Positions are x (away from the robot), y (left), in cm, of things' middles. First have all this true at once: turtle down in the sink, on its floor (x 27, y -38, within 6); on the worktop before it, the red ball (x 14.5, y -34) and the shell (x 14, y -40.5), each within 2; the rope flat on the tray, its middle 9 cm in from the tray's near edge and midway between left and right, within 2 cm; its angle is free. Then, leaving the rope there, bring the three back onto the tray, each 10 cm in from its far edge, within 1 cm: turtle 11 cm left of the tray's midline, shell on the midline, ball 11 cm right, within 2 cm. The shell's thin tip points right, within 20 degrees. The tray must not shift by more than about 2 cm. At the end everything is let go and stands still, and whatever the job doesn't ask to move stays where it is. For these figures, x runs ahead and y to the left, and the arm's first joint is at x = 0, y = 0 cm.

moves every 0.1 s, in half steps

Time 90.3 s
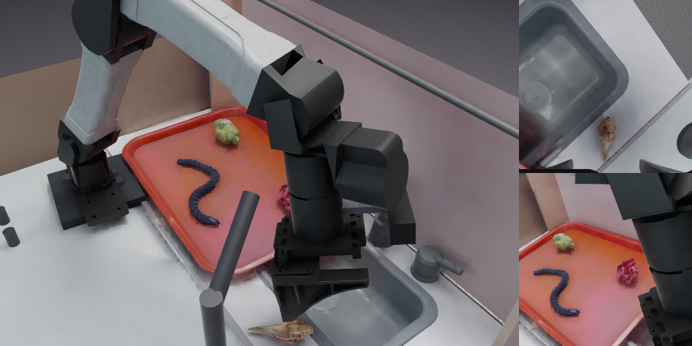C538 R509621342514597480487482403074

R499496496
hold
hold
hold
R491516506503500503493
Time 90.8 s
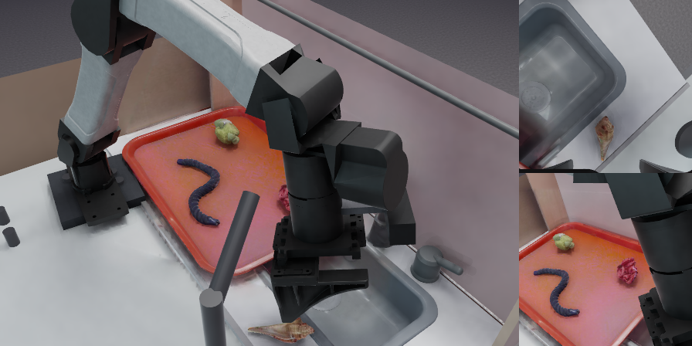C538 R509620342514597480486481403071

R483532513506500507493
R482544511506498507487
R482556509508498506487
R487564505505498505491
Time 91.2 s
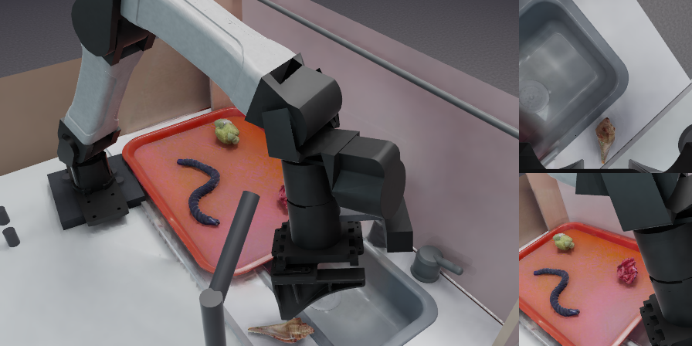C538 R509623341514597480487482403051

R491564504505498503500
R491558506505498503500
R495550505504498501500
R497540503
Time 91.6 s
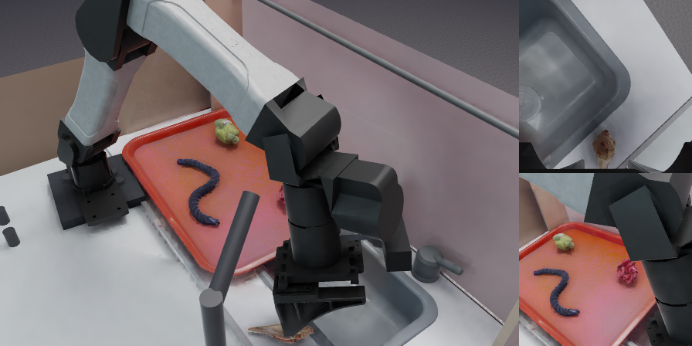C538 R510629340515597479487481403049

R497536505504498501500
R499534504504498499500
R502532501
R499532502504498499500
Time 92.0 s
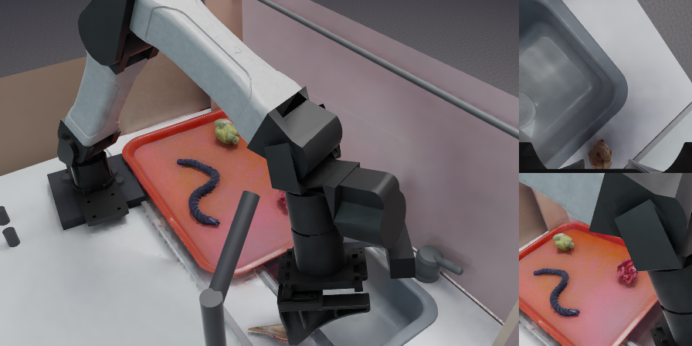C538 R511631338516596478488480403049

R497532505
R496526509
R495522512
R495520512
R495520512
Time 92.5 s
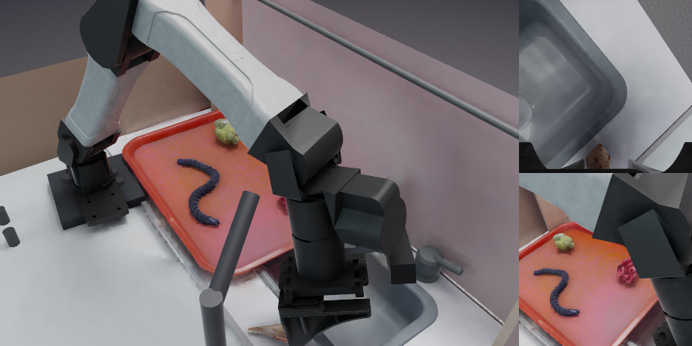C538 R512632337517596477488479403049

R495520512
R493520512
R492516510
R495508505
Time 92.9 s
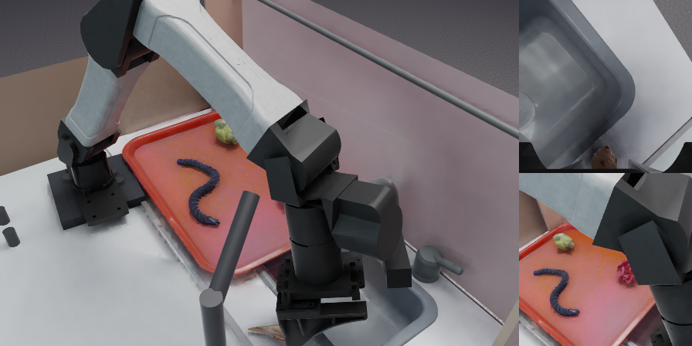C538 R511635339516597480488482402049

hold
hold
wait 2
R500498500498500501493
R500496500498500501493
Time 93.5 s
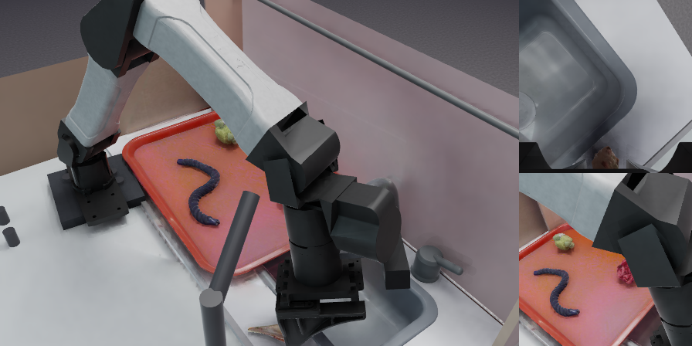C538 R511635339516597480488482402042

R500496500498500501487
R500496500498500501487
R502494499498500501487
R502494499500500500487
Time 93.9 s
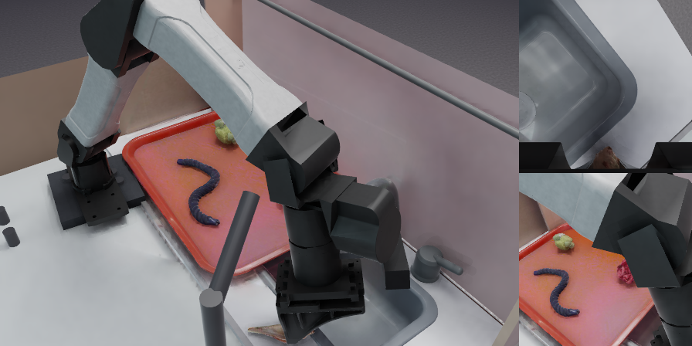C538 R511635339516597480488482402026

R502494499499500498493
R502494499499500498487
R511466493496498493493
R521438486491496488493
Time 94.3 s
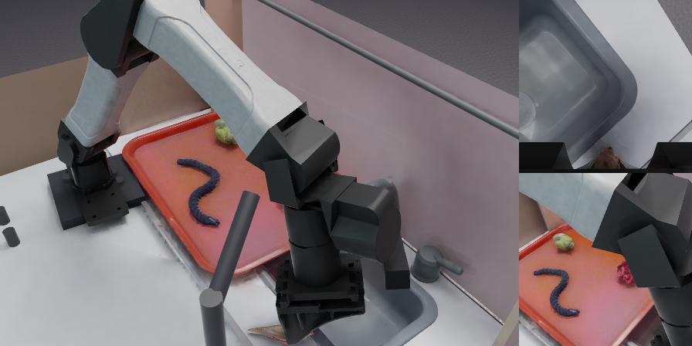C538 R511635339516597480488482402024

R520420497491488488493
R516402506491480488490
R510400522491470490490
R505412542496462491490
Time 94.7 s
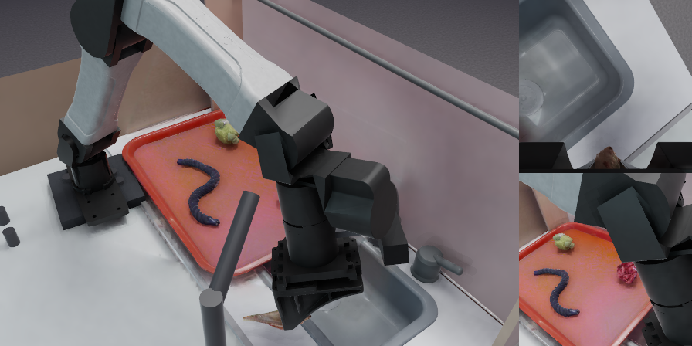C538 R509627340519596480496480402024

R500430564498452494490
R494450580502446499490
R495464584500442500490
R497468583499440498490
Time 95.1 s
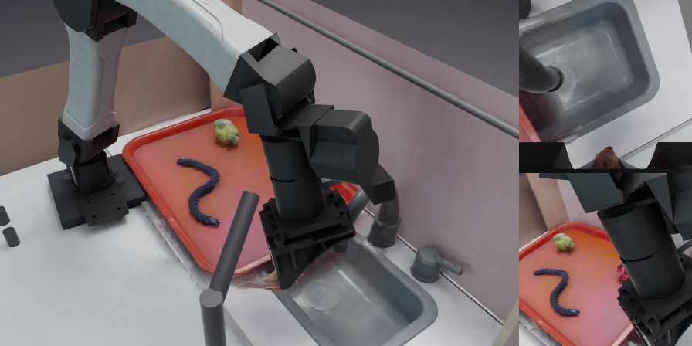C538 R507621351522597486521481404024

R499472583499440496490
R501474582498442494490
R501478582498442494490
R501480582498442494490
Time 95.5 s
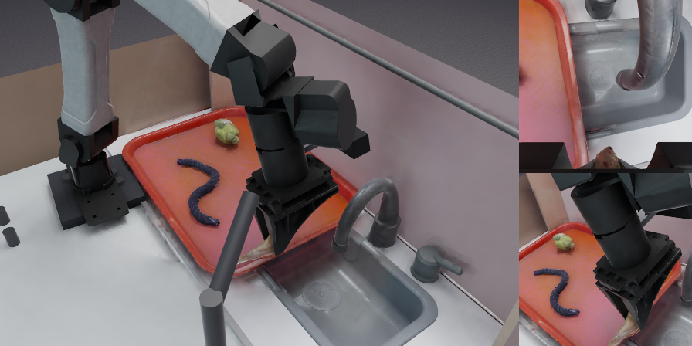C538 R505620364524597494547483413024

R503482582498442492490
R503482582498442492490
R503482582498442492490
R503482582498442492490
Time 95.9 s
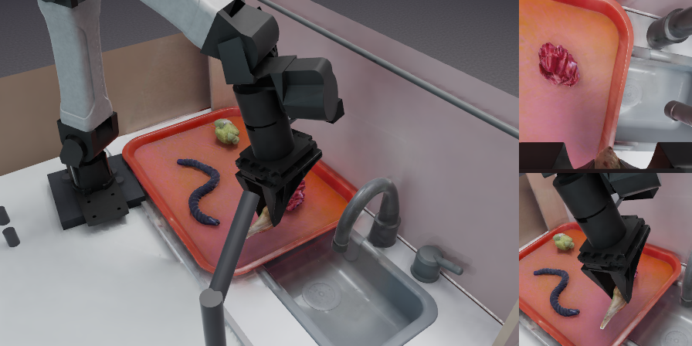C538 R504619376525597501570483430024

R501484582498444492490
R499484583498444492490
R497486583500444494490
R495486584500444494490
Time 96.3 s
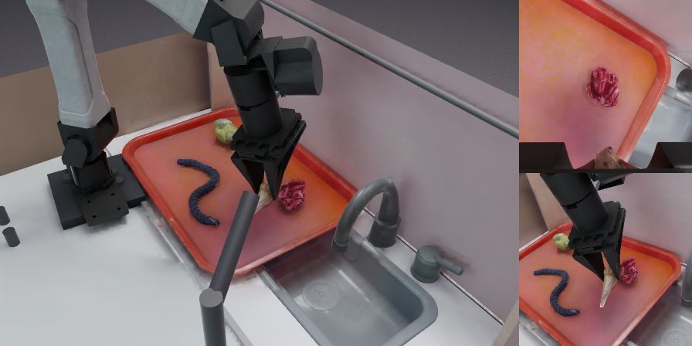C538 R503618388525596507586481453024

R493488584501444496490
R489490585501444498490
R489490585501444498490
R487490584501444496490
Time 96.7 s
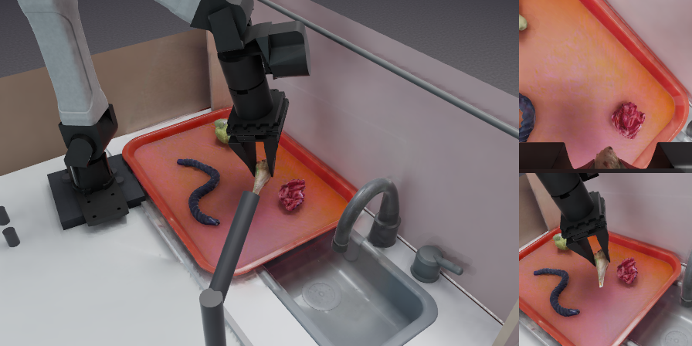C538 R502618401522596514596481479024

R485490585501444496490
R484492583499446498490
R484498583499446498490
R483504579501446498490
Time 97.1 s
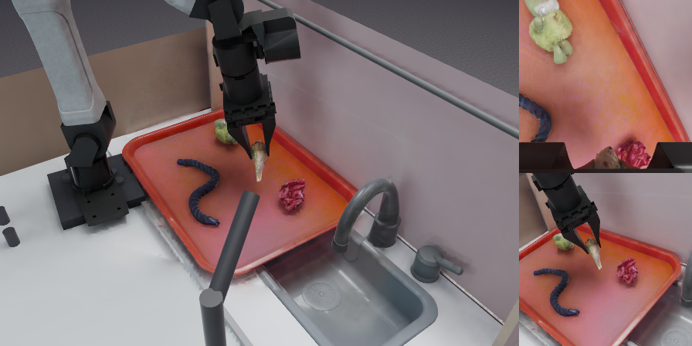C538 R500619414517597519598481507024

R480516575502446501490
R481524571501448502490
R486516551501462502490
R490526542502466501490
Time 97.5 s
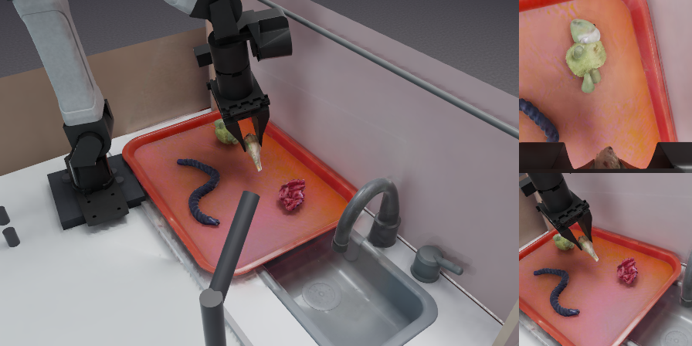C538 R497622423511597522594483529024

R496532534502470499490
R493540535501468502490
R491530527501476504490
R495524522502482501490
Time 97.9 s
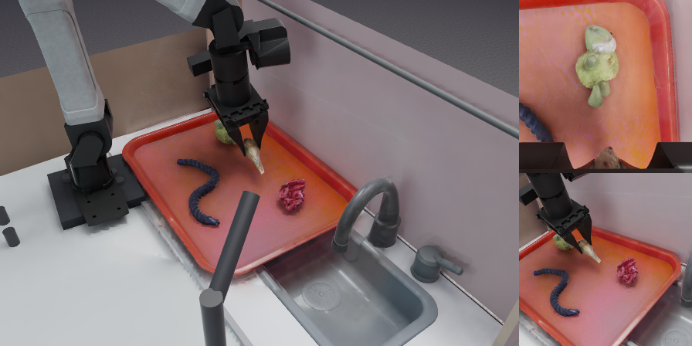C538 R497626426508597523590483541024

R500522516502486499490
R500524515502486499490
R497526513502486501490
R498524515502488501490
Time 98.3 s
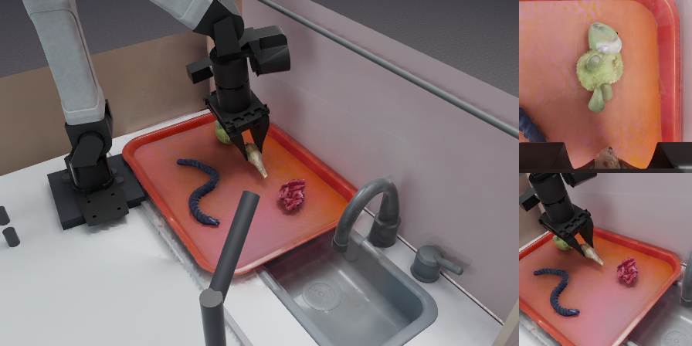C538 R497630427508597524588482545024

R499522513502488501490
R499522513502488499490
R497516513502490499490
R495512512502494501490
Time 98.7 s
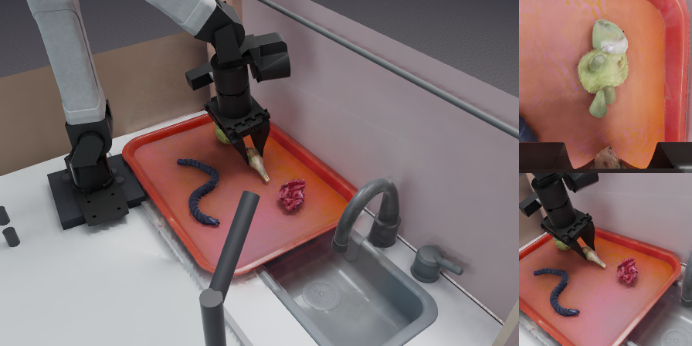C538 R498632427507597524586482548024

R497506511
R497506511
R497504511
R497504511
R498504509
R499504504
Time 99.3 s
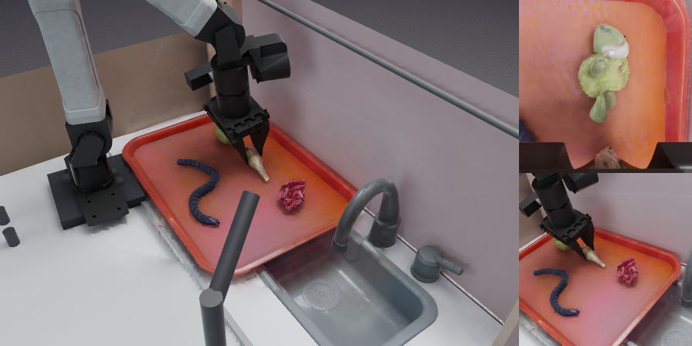C538 R497633428506597525585481549024

hold
hold
hold
hold
R500500500498500501526
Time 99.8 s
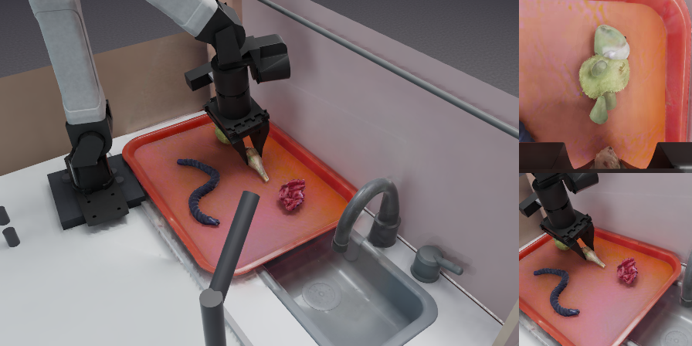C538 R497633428506596526585482549027

R500500500498500501526
R500498500500500500518
hold
R515470502500500492500
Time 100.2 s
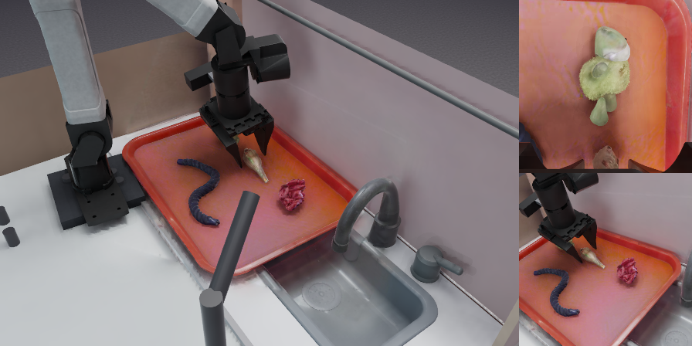C538 R497633429506596526585482550049

R529444507500500484500
R531422506497500480500
R533400506493500475500
R527380491487502472500
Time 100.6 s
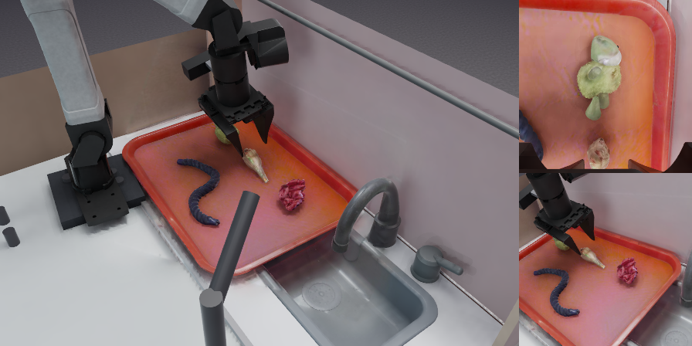C538 R498626430509596525583479552049

R515370478480506472500
R504376453476510473500
R498386436474512474500
R494420439478510481500
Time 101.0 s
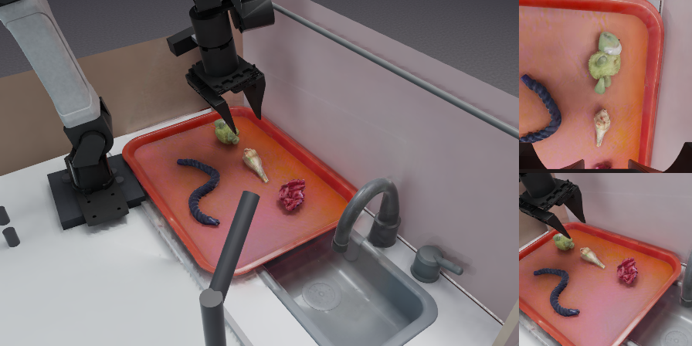C538 R495611426516598515582479554049

R499446451482508486500
R502462462487506491500
R502468467490504492500
R502466468491504490500
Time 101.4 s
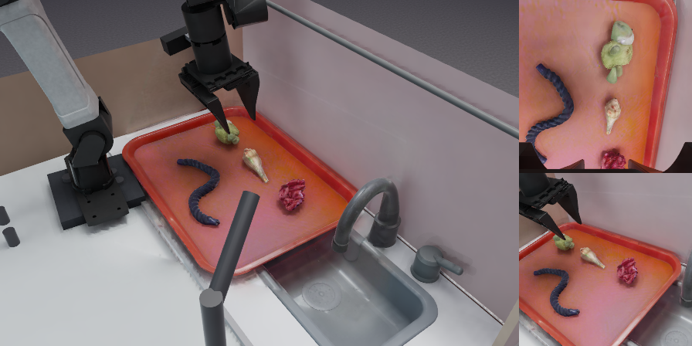C538 R493610422516598510582482554049

R501466471491502490500
R498470469492502492500
R499474471492502494500
R500476477492504494500
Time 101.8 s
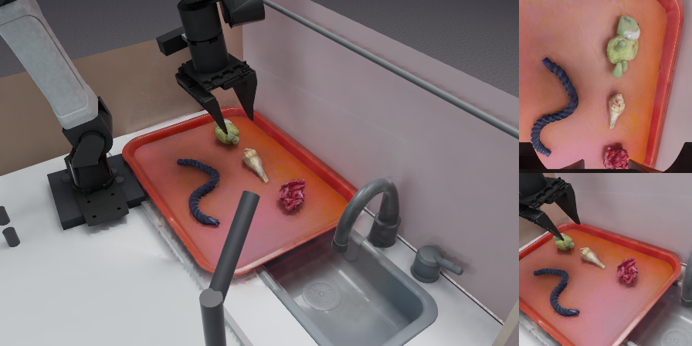C538 R492608420516598508582483555049

R503476481494504493500
R504476482496504493500
R504476484496504493500
R504476484496504493500
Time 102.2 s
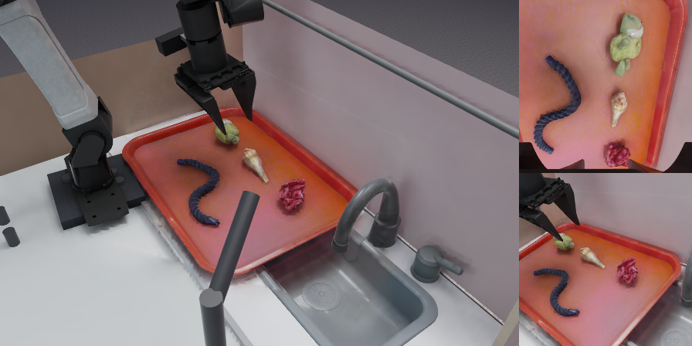C538 R491608419516599506582483555049

R507478488498504492500
R508482492498502494500
R507488496
R504494499
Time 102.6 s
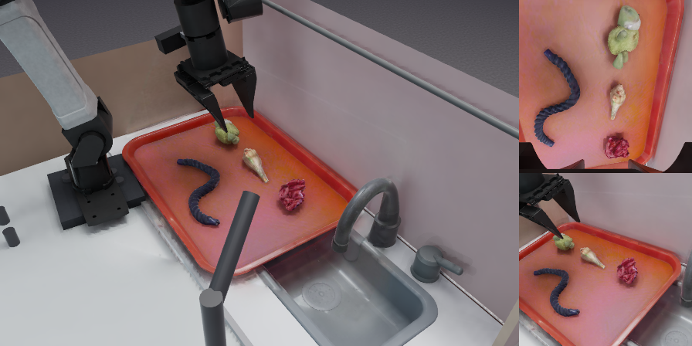C538 R492606417519598505582482554049

hold
hold
hold
hold
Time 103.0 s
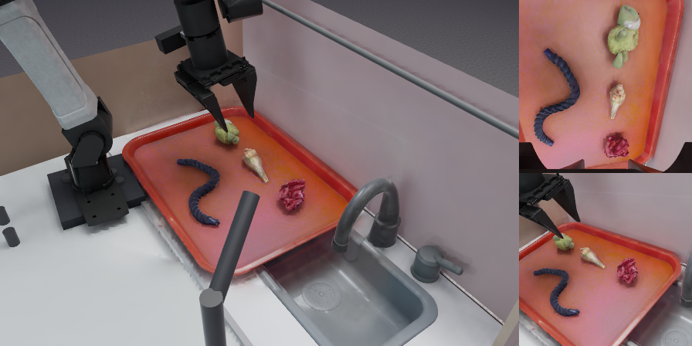C538 R492606417519598505582482554049

hold
hold
hold
hold
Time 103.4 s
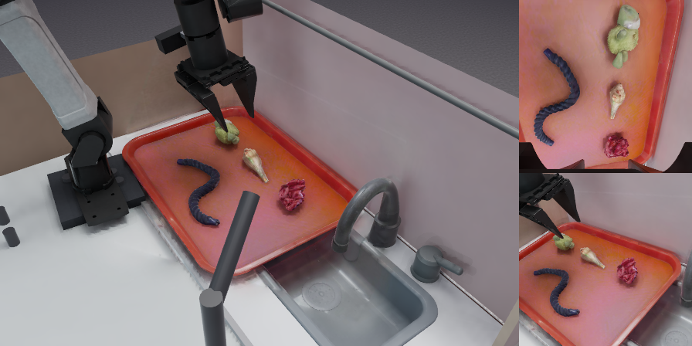C538 R492606417519598505582482554049

hold
hold
hold
hold
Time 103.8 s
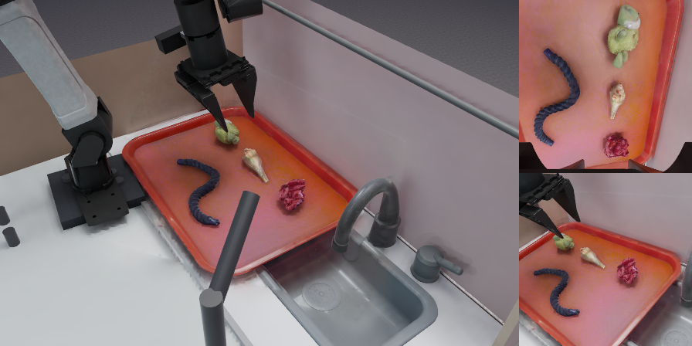C538 R492606417519598505582482554049

done
